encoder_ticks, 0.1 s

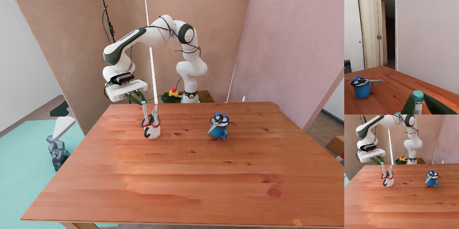R joints -24 20 -33 -106 84 85 -80, 562 -313 198, 72 65 -24, 67 -74 0, 20. Camera 1112 -184 490, -83 1 -55, 3 100 -4
1775,2272,1671,840,3004,3015,1132,20

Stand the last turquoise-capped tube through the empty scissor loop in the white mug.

1766,2300,1680,836,3014,3015,1101,0
